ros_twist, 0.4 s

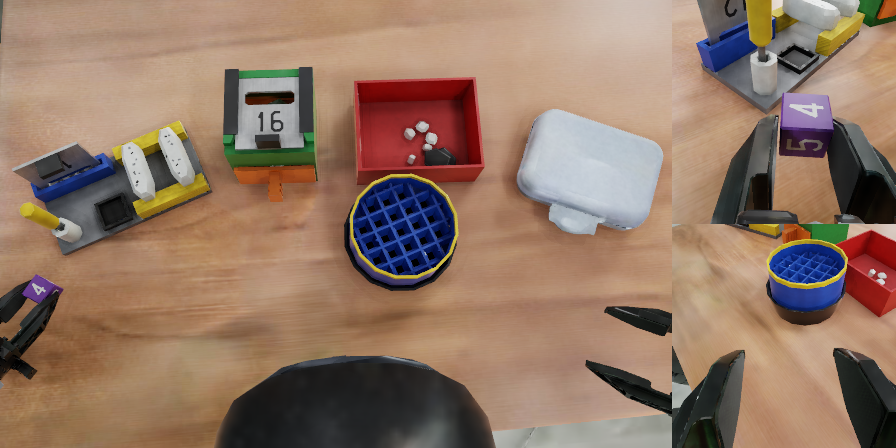R 130 -234 156, 44 80 -40, 85 -52 -10, 49. L 212 346 45, 81 -48 -34, -50 -87 4, 26. Camera 113 16 689, 25 -1 -97, -4 -100 0

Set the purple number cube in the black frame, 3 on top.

right_twist: {linear: {x: 0.000, y: 0.000, z: 0.000}, angular: {x: 0.00, y: 0.00, z: 0.00}}
right_gripper: {position: 0.050}
left_twist: {linear: {x: 0.008, y: -0.001, z: 0.003}, angular: {x: 0.22, y: 0.45, z: -0.48}}
left_gripper: {position: 0.000}
